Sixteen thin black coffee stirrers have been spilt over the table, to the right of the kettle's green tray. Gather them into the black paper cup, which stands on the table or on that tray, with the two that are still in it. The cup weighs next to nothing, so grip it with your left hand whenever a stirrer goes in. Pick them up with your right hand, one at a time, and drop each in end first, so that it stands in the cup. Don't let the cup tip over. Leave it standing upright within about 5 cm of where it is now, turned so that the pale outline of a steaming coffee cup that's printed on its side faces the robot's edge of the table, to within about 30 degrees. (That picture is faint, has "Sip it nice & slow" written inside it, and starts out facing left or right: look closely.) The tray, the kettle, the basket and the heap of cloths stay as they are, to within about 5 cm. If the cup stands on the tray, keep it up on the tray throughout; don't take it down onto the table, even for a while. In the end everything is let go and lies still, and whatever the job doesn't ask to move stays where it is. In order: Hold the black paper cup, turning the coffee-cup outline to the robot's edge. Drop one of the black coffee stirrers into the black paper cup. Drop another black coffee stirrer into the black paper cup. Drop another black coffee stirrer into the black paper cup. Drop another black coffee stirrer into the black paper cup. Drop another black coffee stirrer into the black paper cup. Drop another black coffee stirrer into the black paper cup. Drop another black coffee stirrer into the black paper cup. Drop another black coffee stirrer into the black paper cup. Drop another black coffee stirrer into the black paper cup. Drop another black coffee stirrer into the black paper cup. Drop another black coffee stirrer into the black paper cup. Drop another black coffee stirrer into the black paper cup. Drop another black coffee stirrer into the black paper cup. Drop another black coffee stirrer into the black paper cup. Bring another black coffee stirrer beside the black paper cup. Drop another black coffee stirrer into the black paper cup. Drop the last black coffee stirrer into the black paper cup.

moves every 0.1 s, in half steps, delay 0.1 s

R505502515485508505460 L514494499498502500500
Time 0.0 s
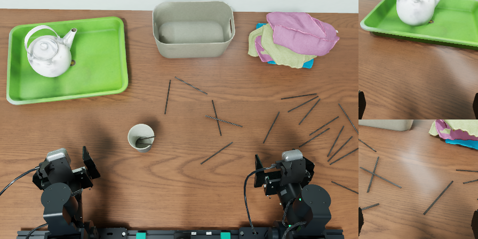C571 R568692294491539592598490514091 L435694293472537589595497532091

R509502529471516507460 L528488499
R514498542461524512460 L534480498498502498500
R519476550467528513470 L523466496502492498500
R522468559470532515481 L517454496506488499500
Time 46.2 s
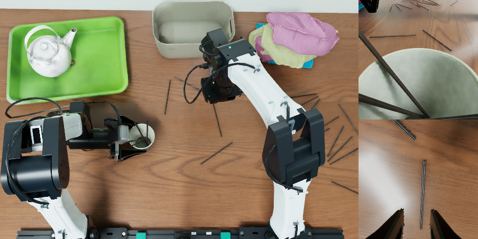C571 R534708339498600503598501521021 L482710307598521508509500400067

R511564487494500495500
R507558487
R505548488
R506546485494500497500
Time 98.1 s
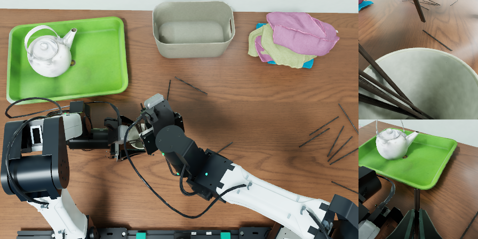C571 R482674315445535575582505558003 L482710307597521508509500400066

R464534476509492495498
R486542482506496501498
R504554484
R508566481
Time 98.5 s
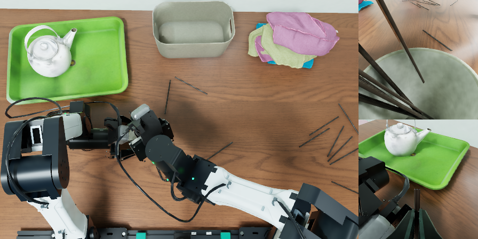C571 R477682313442533575579500561003 L482710307597521508509500400066

R508552481
R506534483
R499506486502496504523
R495492487502496504523
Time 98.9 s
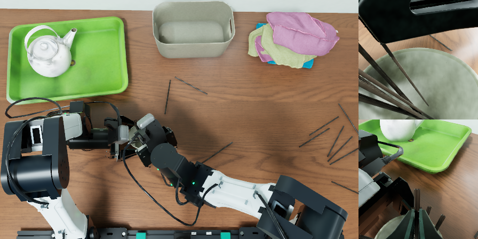C571 R479693311443535574579499561006 L482710307597521508509500400066

R493484489502496504515
R493482491
R493482491502496504500
R493482491502496504500
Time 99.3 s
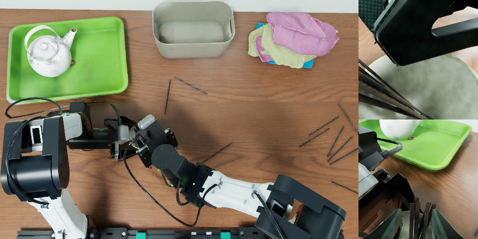C571 R480694311443535574579499561024 L482710307597521508509500400066

R504482484501486494500
R514482477498474482500
R527478475497464474500
R530468479499460474500
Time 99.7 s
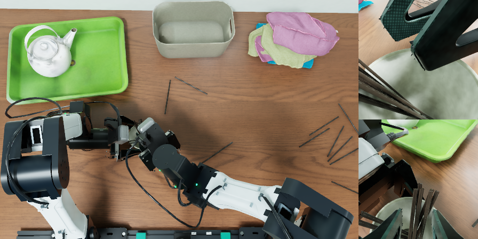C571 R482696308442543569574493567024 L482710307597521508509500400066

R532470479501458474500
R531474477501456474500
R530472479501454474500
R530466483501454474500
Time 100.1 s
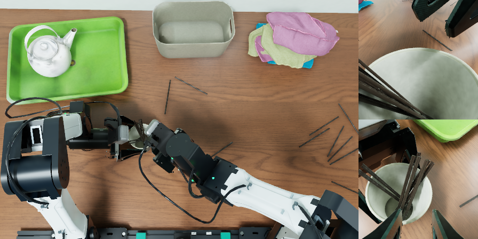C571 R491697305441559555559484580024 L482710307597521508509500400066

R525454489504454478500
R521446492506452481500
R523448492506452481500
R527450495506452481500
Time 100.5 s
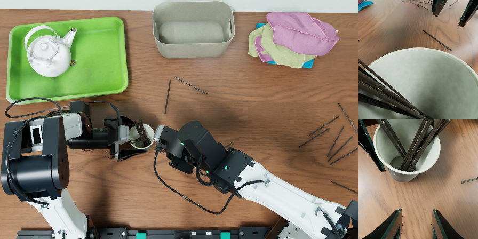C571 R500699301445574538537481591024 L482710307597521508509500400066

R528452497508452481500
R528452499508454481500
R528456499508454481500
R530460503506454481500
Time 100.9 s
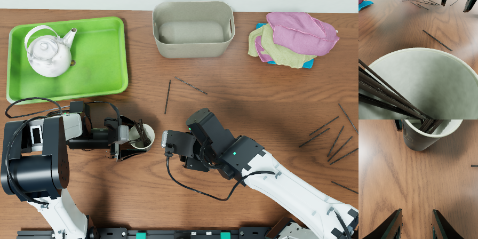C571 R508698298453585523513481597024 L482710307597521508509500400066

R532468505506454479500
R531478507504454476500
R534486506503454474500
R535486508503454472500
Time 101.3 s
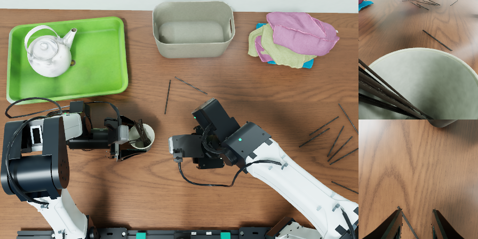C571 R516696295464593511489484598024 L482710307597521508509500400066

R535488514505456472500
R535490516505458470500
R534494518503458468500
R534494518503458468500
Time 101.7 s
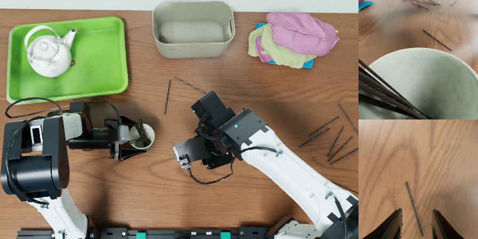C571 R522697294479598501465491593024 L482710307597521508509500400066

R538504522505462470500
R542512520505464472500
R532506519504476480500
R524512519503486488500
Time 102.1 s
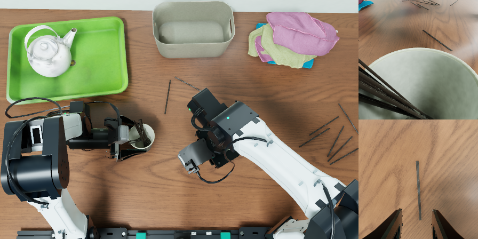C571 R528699295495600498447499585024 L482710307597521508509500400066

R516518518502494496500
R515524512
R516528504
R514524501
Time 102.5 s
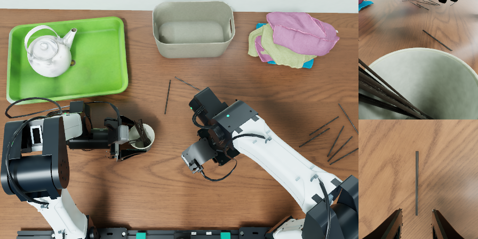C571 R530702297498600500443499582024 L482710307597521508509500400066

R514522501
R512522501
R512522499
R512520499
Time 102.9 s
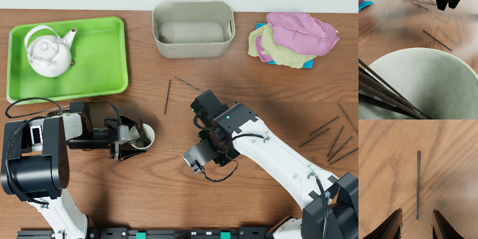C571 R531705297498600500443499582024 L482710307597521508509500400066

R512516501
R510510501
R508506501
R508504501
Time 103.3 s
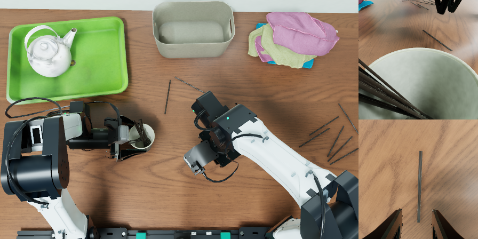C571 R531707297498600499443500582024 L482710307597521508509500400066

R508504501
R508504501
R506504501
R504504500
hold
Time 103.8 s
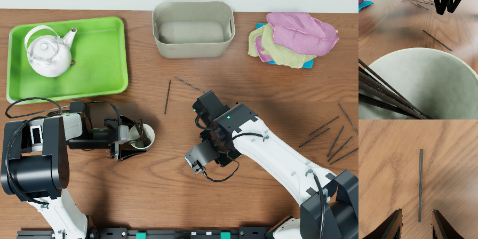C571 R532707297499600499443500582024 L482710307597521508509500400066

hold
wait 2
R485524492
R471548485500498498500
R472552481
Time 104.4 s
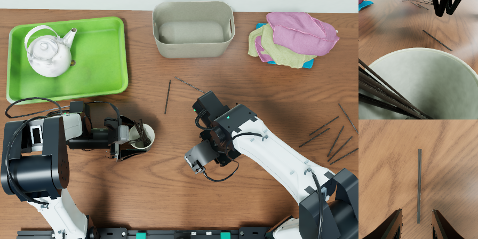C571 R531710297498600500443499582024 L482710307597521508509500400066

R476550479
R483542488
R489540491
R491534489
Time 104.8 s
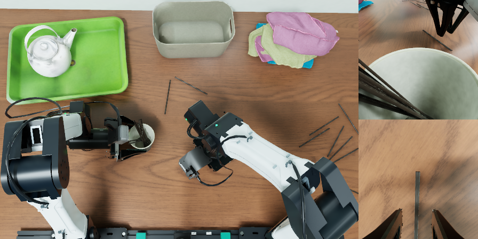C571 R529719296499600499442501582024 L482710307597521508509500400066

R491528491
R491522493
R493518493
R493516493
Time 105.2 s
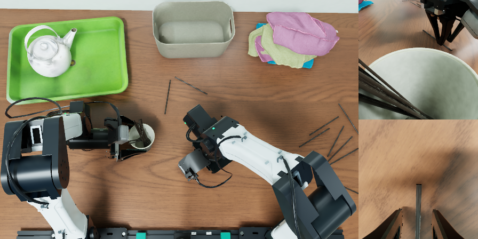C571 R529723295500600499443501582024 L482710307597521508509500400066

R493514493
R493512491498502500500
R495512489496502498500
R495514489
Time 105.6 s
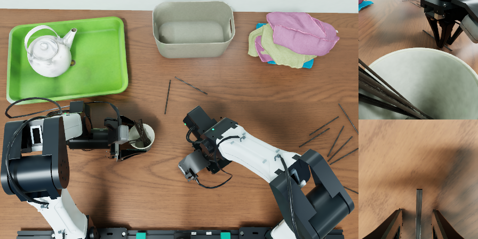C571 R529725295500600499443501582024 L482710307597521508509500400066

R495514489
R495514489
R495514489
R495514489496502498475
R495514489496500498475
R495514489496500498492
R495514491
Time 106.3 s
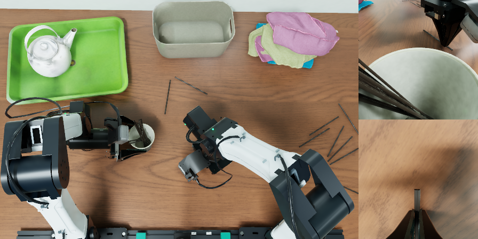C571 R529725295500600498443502582003 L482710307597521508509500400066

R495514491
R495514491
R495514491
R495514491
R495514491
R495514491
R495514491
R495514491
R495514491
R495514491
R495514491
R495514491
R495514491
R495514491
R495514491
R498490500500500500498
R501466506502502502498
R499426508503512512498
R491388511507522525498
R463368530516532542498
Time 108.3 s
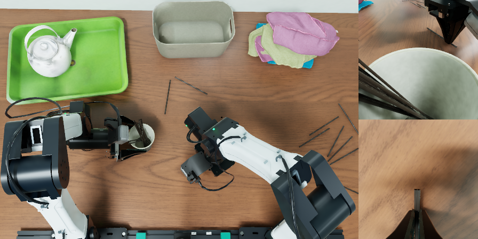C571 R532722292502600495444506583003 L482710307597521508509500400066

R442370534519538550498
R435388527511540549498
R434396519507542549498
R429396521507542549498
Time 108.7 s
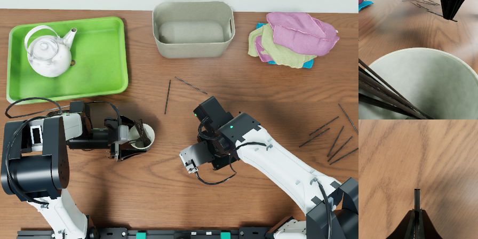C571 R526707296483599503459490591003 L482710307597521508509500400066

R427394521507544551498
R421392524509544551498
R420394520507544551498
R416398515507542551498
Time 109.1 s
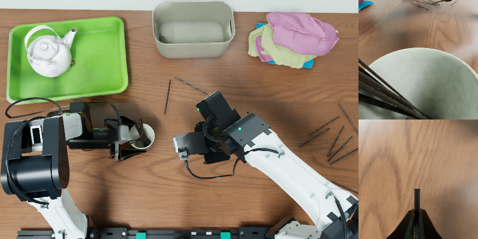C571 R518698300466593512482481597003 L482710307597521508509500400066

R416400515507542553498
R418402514505542551498
R425408510503542551498
R429416509501542548498
